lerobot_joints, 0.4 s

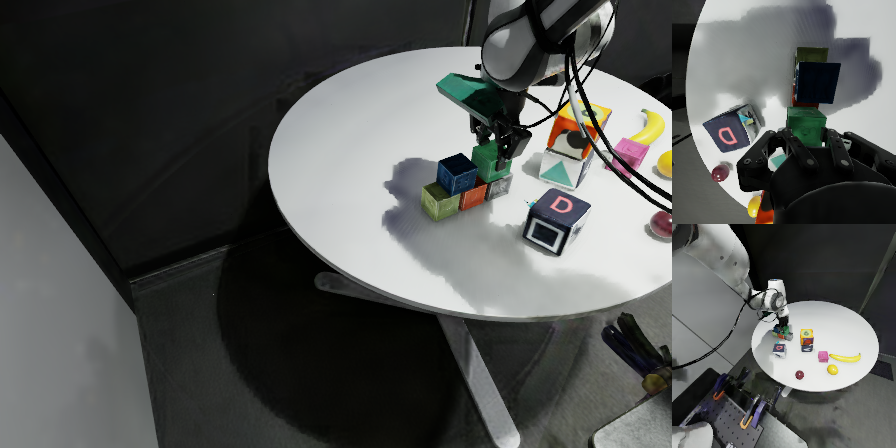R joints 2 50 1 -96 -2 144 94, 657 29 100, -3 0 -100, 100 0 -3, 49. Camera 149 559 649, 65 -25 -72, -43 -90 -7
{"j1.pos": 1.8, "j2.pos": 50.3, "j3.pos": 0.7, "j4.pos": -95.9, "j5.pos": -1.9, "j6.pos": 144.3, "j7.pos": 94.5, "grip.pos": 55}

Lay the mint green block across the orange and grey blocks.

{"j1.pos": 3.1, "j2.pos": 51.0, "j3.pos": 0.0, "j4.pos": -94.9, "j5.pos": -0.4, "j6.pos": 145.6, "j7.pos": 95.4, "grip.pos": 9}
